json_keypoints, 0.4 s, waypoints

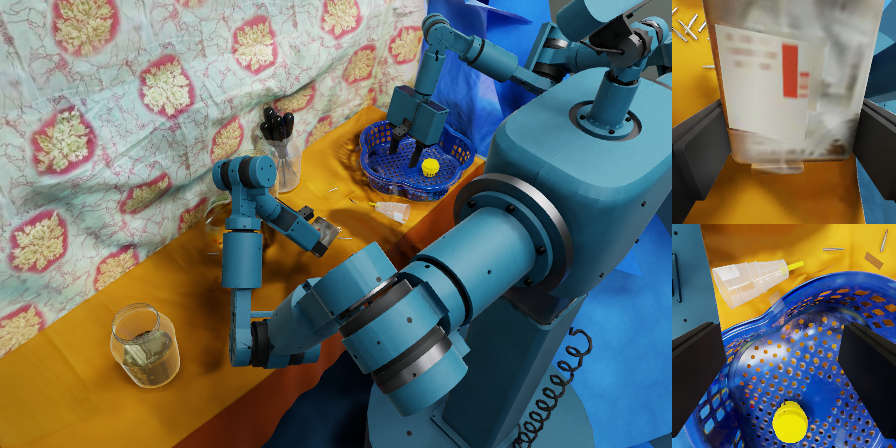R 476 -165 139, 0 28 -96, 100 -2 -1, 62. L 423 174 110, -15 -50 -85, -98 -2 18, 59. Camera -227 669 1022, 52 -45 -72, -66 -75 0
{"right": {"points": [476.5, -198.1, 254.6, 435.2, -164.1, 139.6, 517.3, -165.6, 139.0]}, "left": {"points": [441.0, 234.0, 212.8, 384.2, 173.6, 117.6, 461.5, 175.0, 103.1]}}

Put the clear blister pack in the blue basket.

{"right": {"points": [462.1, -134.6, 303.6, 421.3, -61.2, 206.5, 512.6, -69.6, 205.0]}, "left": {"points": [467.5, 264.9, 237.7, 411.3, 166.3, 186.4, 476.0, 159.3, 172.2]}}
